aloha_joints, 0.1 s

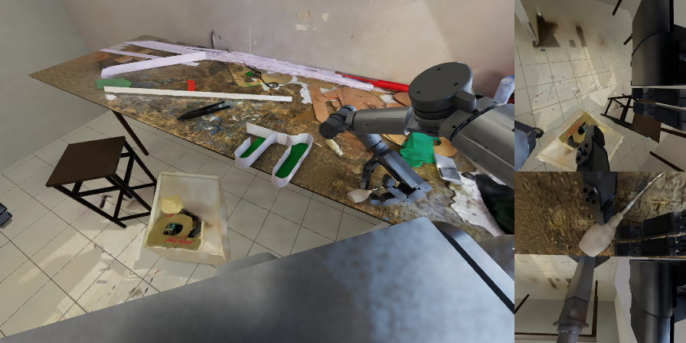R joints -3 88 -47 -39 -55 -127 -45, 247 -489 20, -9 59 -80, 99 -3 -13, 32, tips -108 -51 142, -112 -81 142, -90 -100 144, -51 -80 42, -35 -101 41. L joints -130 2 -41 129 2 -72 96, 404 671 101, -5 10 -99, 29 95 8, 84, tips -107 40 151, -144 128 148, -122 149 150, -47 84 40, -29 104 41. Torso joints 96. Base. Head -14 52. Camera 34 -16 568, 59 -15 -79, -25 -97 0
[-2.265, 0.033, -0.721, 2.244, 0.040, -1.251, 1.676, 0.50, -0.107, 0.040, 0.151, -0.144, 0.128, 0.148, -0.122, 0.149, 0.150, -0.047, 0.084, 0.040, -0.029, 0.104, 0.041, -0.052, 1.531, -0.815, -0.682, -0.963, -2.212, -0.778, 0.20, -0.108, -0.051, 0.142, -0.112, -0.081, 0.142, -0.090, -0.100, 0.144, -0.051, -0.080, 0.042, -0.035, -0.101, 0.041, 0.096, 0.000, 0.000, 0.000, -0.251, 0.900]

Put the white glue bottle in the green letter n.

[-2.265, 0.033, -0.721, 2.244, 0.040, -1.251, 1.676, 0.48, -0.107, 0.039, 0.152, -0.145, 0.128, 0.147, -0.122, 0.149, 0.150, -0.047, 0.084, 0.039, -0.029, 0.104, 0.041, -0.058, 1.527, -0.815, -0.684, -0.961, -2.209, -0.778, 0.11, -0.108, -0.052, 0.141, -0.110, -0.079, 0.140, -0.084, -0.093, 0.140, -0.052, -0.080, 0.041, -0.035, -0.101, 0.041, 0.096, 0.000, 0.000, 0.000, -0.249, 0.898]
